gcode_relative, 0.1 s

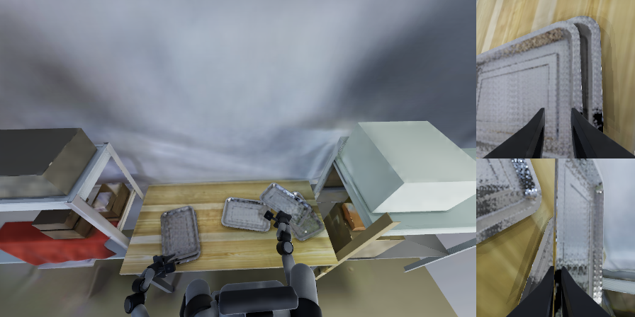R 466 -229 102, 84 -6 -54, 45 -46 77, 6. L 259 375 67, 58 -54 -61, -79 -20 -58, 23. Camera -53 47 1164, 68 -4 -73, -5 -100 0

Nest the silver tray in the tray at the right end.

T1 G91 G1 X-3.2 Y-4.7 Z-2.0 A-0.6 B0.2 C-2.9 S0.0
T2 G91 G1 X-1.2 Y0.6 Z-0.9 A-0.1 B-0.3 C0.2 S22.7
